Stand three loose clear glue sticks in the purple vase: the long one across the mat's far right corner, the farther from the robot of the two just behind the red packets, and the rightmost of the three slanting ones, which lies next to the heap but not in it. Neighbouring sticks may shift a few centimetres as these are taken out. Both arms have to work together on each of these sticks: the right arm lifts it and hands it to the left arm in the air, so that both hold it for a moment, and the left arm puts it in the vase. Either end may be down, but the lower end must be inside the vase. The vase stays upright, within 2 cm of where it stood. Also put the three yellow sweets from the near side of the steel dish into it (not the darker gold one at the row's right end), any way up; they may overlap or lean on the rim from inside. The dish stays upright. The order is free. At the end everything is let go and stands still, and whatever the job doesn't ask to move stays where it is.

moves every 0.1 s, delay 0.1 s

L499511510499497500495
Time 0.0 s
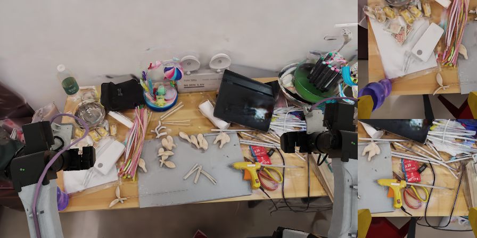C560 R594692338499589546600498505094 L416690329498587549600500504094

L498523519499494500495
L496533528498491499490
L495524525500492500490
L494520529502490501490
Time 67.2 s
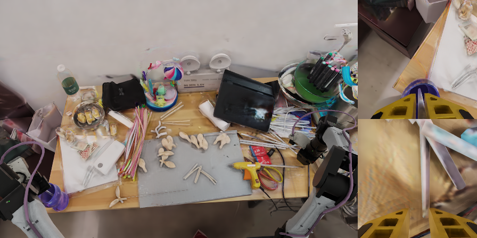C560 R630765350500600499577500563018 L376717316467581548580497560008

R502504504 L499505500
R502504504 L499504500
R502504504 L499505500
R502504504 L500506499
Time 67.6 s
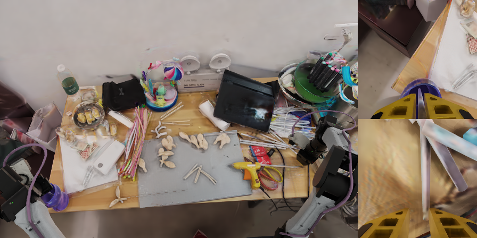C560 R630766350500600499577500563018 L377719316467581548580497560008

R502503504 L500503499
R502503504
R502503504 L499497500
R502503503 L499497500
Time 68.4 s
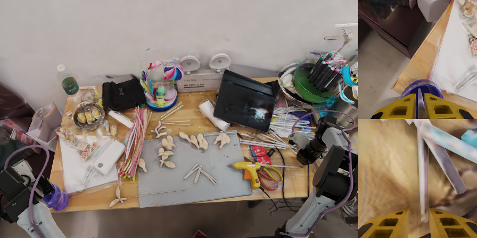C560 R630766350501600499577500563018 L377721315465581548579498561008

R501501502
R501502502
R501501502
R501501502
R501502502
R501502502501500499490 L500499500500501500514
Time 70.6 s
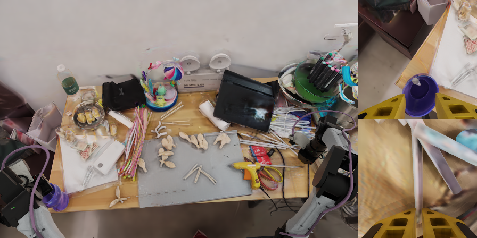C560 R631766351501600501578498563005 L379712313463579549580500560029

R500487487508502507496 L520487489499501497500
R498483491512501510496 L525488493499505498500
R495479497516500512496 L530490496499508498500
R493474503520499513496 L534493501499511498500
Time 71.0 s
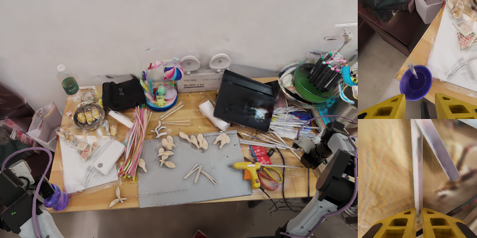C560 R631766346494600505580501560005 L384707310464579550581500558029

R492470508523498513496 L535495504499511498500
R491464511526498513496 L535496506499511498500
R488461512528498514496 L535496506499511498500
R485459511529497515496 L533495506499509498500
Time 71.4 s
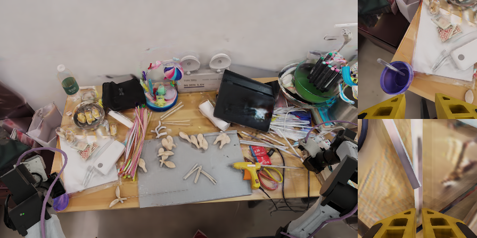C560 R631764344482597518580504560005 L394704313471579554588500547029

R483457511529497515496 L532495505499508498500
R481457511529497515496 L530495505499507498500
R480457511530497515496 L529496504499507499500
R470458510528497514496 L529496504499506499500
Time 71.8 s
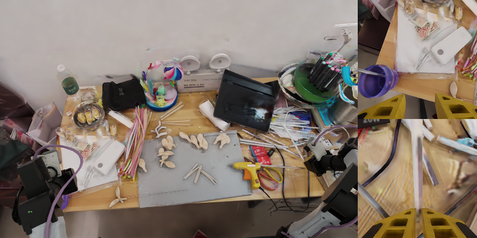C560 R627757344468587537580504560005 L406702317481579558594499533029

R462459510526497513496 L528496504500506499500
R468464510521497508496 L518497502
R466468511518498506496 L514498501500501500500
R461472512516499505496 L513498502499501500500
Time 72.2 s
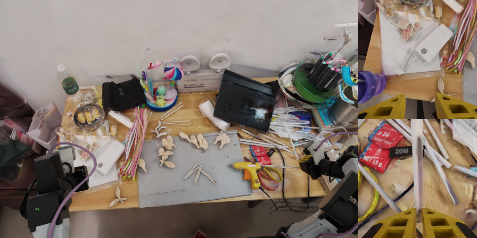C560 R618751344455573552579504562005 L416700319489579560598498521029

R453475510514500506496 L517497503499503500500
R452474511514500505496 L517496504500503500500
R455474512514501505496 L517498505499503500500
R457475512514502505496 L517499505499503500500
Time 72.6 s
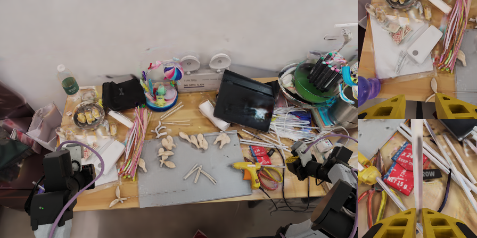C560 R605749343451568555577504564005 L422698321492578562599498514029

R457475512514502506496 L517499505499503500500
R457475512514502506496 L518499505499503500500
R458474513514502507496 L517498505499503500500
R458474513514502507496 L517498506499504500500
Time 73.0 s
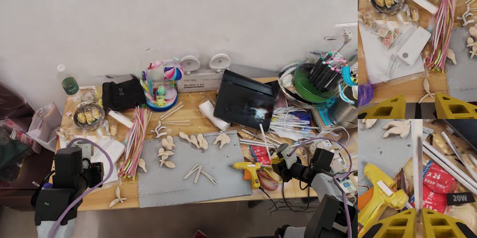C560 R590748343448562558577504564005 L429697323497578562600498506029

R458474514514503507496 L517498506499504500500
R459474514514503506496 L518499506499504500500
R460474514514504505496 L518499506499504500500
R462473515515505505496 L518499506499503500500
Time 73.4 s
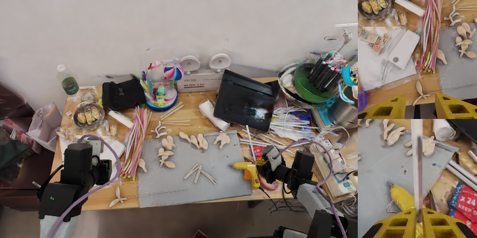C560 R572747342442554560574506567005 L437695325504578562600498496029

R462472515515506505496 L518498507499503500500
R462471516516506506496 L518498507499504500500
R462469517517507506496 L518498507500504501500
R462468517517507507496 L518498507500504501500
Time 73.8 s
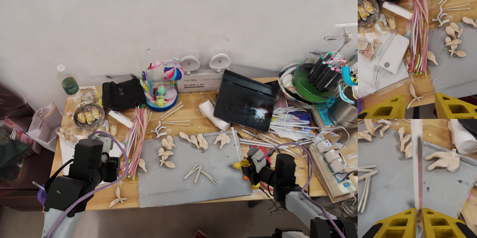C560 R559747341439551561573506568005 L443694327508578562599498489029

R462468517517507508496 L519498507500504500500
R462470517516507509496 L518497508500504500500
R461469516516507509496 L519497509500504500500
R460467516517507510496 L520497509500504500500
